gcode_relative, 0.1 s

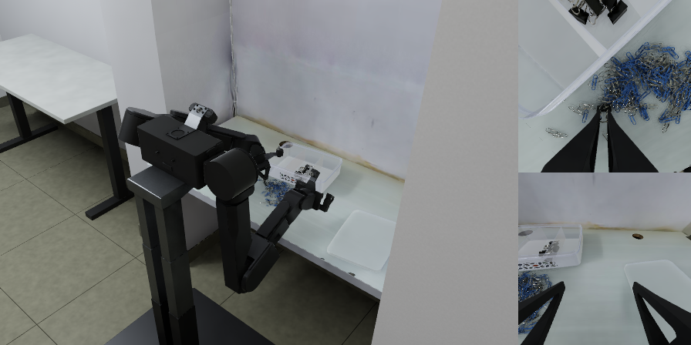R 443 -231 120, 93 0 -36, 0 -100 1, 99. L 483 68 39, 22 -19 -96, -60 -80 2, 10. Camera -818 -1002 1214, 63 53 -56, 65 -76 0

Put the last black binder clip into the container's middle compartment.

T1 G91 G1 X0.0 Y0.0 Z0.0 A0.0 B0.0 C0.0 S99.3
T2 G91 G1 X-3.0 Y2.8 Z7.4 A0.2 B-0.7 C-0.6 S0.0
